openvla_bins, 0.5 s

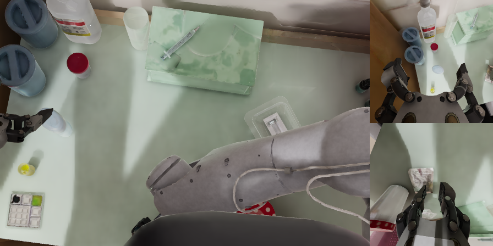R -5 153 977, 0 19 98, -72 -68 13, 31. L -301 -49 830, 29 -63 72, 93 37 -4, 121. Camera 1040, 0 -19 -98

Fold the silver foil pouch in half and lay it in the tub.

132 131 152 128 129 132 63 128 128 128 128 128 128 255
